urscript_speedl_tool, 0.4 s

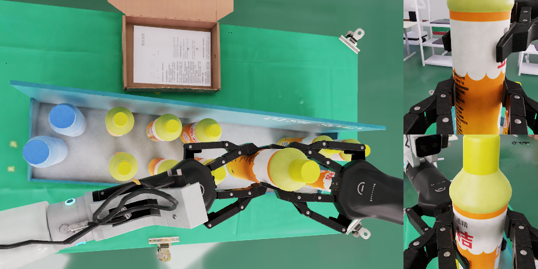R 216 426 -28, -94 21 27, 27 0 96, 47. L 229 471 -29, 97 0 25, 25 1 -97, 45. Camera 889, 26 96 3, 96 -26 0

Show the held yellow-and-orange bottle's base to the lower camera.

speedl(in_tool([0.000, -0.002, -0.009, 0.00, 0.00, 0.00]), a=5) # right
rq_move(83) # right
speedl(in_tool([-0.007, 0.000, -0.001, 0.00, -0.01, 0.00]), a=5) # left
rq_move(179) # left
